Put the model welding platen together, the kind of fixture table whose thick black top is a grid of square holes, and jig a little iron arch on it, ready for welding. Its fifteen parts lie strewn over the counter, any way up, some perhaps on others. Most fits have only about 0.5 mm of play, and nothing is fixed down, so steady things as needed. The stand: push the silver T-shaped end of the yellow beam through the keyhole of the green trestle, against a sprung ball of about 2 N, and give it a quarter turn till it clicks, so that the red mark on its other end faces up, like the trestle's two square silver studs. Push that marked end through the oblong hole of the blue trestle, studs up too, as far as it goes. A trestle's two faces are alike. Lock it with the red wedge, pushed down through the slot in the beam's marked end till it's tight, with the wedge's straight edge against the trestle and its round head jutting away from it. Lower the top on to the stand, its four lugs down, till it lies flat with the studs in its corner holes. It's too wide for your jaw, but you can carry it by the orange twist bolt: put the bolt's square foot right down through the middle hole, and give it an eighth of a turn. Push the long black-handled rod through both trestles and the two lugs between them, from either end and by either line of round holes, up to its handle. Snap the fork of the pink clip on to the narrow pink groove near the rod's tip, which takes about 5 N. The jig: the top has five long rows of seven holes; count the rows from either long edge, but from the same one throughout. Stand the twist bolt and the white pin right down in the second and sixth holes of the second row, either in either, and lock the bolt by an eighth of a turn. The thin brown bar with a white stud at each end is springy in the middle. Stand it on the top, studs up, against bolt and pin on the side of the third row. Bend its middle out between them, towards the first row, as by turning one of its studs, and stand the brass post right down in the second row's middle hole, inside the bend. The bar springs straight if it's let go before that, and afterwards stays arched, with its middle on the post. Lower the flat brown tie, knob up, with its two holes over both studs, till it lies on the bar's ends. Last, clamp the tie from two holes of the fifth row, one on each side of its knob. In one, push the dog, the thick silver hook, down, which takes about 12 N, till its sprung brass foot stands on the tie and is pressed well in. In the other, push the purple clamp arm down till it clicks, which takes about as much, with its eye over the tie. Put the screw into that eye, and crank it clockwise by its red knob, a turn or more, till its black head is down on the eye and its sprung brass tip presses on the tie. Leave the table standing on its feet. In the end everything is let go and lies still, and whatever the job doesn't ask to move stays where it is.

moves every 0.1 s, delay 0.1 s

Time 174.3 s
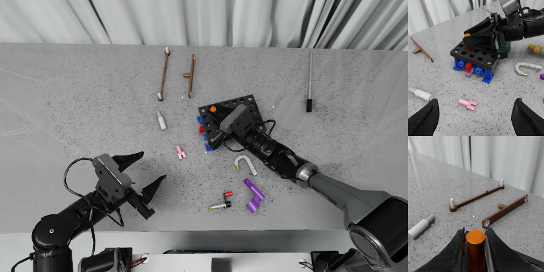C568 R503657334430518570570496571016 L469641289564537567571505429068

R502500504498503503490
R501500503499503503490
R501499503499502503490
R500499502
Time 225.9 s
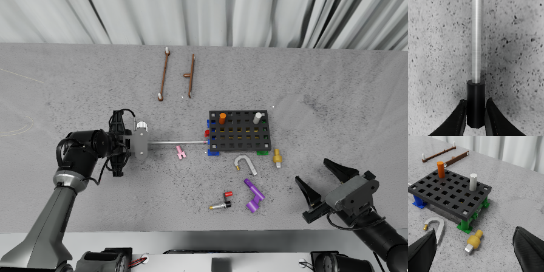C568 R559641288455538581585489552069 L447674314517592535501535406016

L506500500
L506500500
L506500500
L507500501
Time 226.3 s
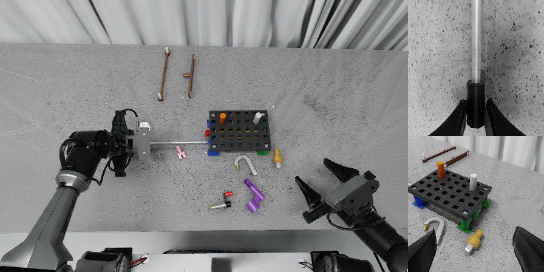C568 R559641288455538581585489552069 L449674314517592534502535406016

L507500501
L507500501
L507500501
L507500502
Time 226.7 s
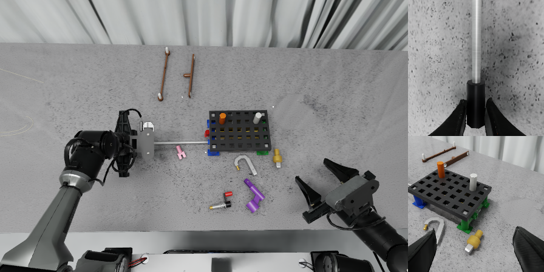C568 R559641288455538581585489552069 L452674314517592534502534406016

L508499502
L508499502
L507500502
L507500502
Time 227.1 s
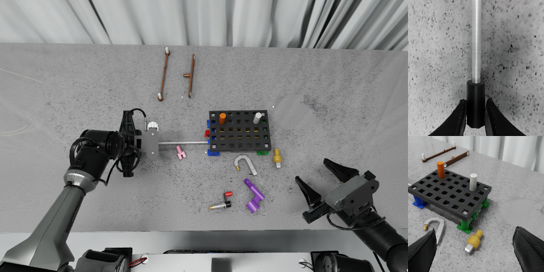C568 R559642288455538581585489552069 L454674314517593534502534406016

L507499502
L507499502
L507499502
L507500502
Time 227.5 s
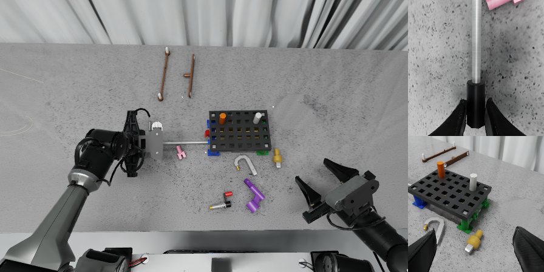C568 R559642288455538581585489552069 L457674314517593534502534406016

L507500502
L507500502
L508499503
L507499503
